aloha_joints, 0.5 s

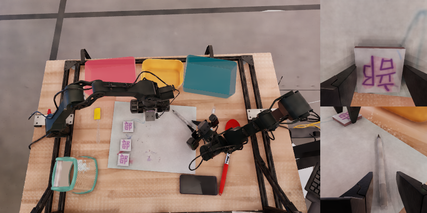R joints 25 102 28 13 54 54, 9 -146 37, 62 60 -50, 70 -71 1, 23. L joints 13 131 97 -57 0 101, 93 43 18, 0 0 -100, -2 100 0, 49. Camera -220 -9 972, 33 1 -94, -3 -100 -2
[0.228, 2.295, 1.691, -0.987, -0.001, 1.766, 0.62, 0.440, 1.776, 0.488, 0.222, 0.944, 0.949, 0.29]

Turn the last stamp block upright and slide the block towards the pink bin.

[0.252, 2.147, 1.440, -0.881, 0.000, 1.842, 0.61, 0.440, 1.770, 0.494, 0.213, 0.943, 0.951, 0.30]
